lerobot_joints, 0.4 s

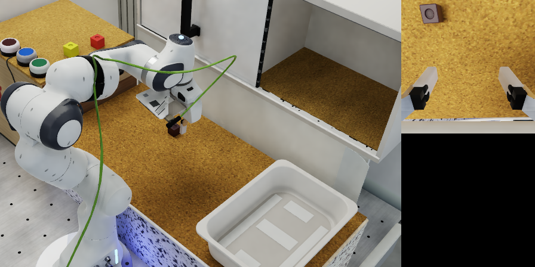R joints -1 -37 4 -149 6 113 51, 354 34 142, 1 6 -100, -11 -99 -6, 81. Camera -648 -904 1277, 59 48 -65, 67 -74 6
{"j1.pos": -0.9, "j2.pos": -37.0, "j3.pos": 3.8, "j4.pos": -148.9, "j5.pos": 6.2, "j6.pos": 112.7, "j7.pos": 51.0, "grip.pos": 100}

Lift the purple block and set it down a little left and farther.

{"j1.pos": 0.3, "j2.pos": -30.4, "j3.pos": 6.4, "j4.pos": -146.1, "j5.pos": 6.5, "j6.pos": 116.5, "j7.pos": 53.0, "grip.pos": 100}
